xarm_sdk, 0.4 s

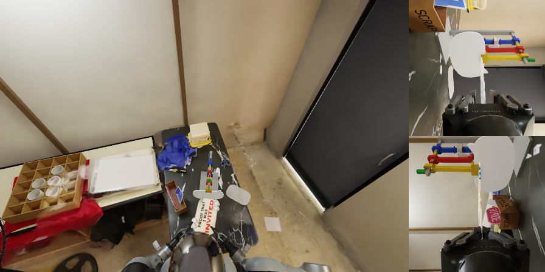R 281 -69 171, 73 68 0, 0 0 -100, 3. L 302 55 169, 74 -68 0, 0 0 100, 29. Camera -47 -12 1398, 66 -1 -75, -1 -100 1
right.set_servo_cartesian([280.6, -69.2, 171.1, -90.0, 0.2, -46.9])
right.set_gripper_position(23)
left.set_servo_cartesian([301.8, 54.9, 169.4, 90.1, 0.1, 47.4])
left.set_gripper_position(239)

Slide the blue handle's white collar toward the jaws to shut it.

right.set_servo_cartesian([294.9, -115.8, 182.9, -91.8, -9.0, -41.3])
right.set_gripper_position(0)
left.set_servo_cartesian([305.0, 71.3, 177.8, 91.0, -6.5, 42.9])
left.set_gripper_position(403)
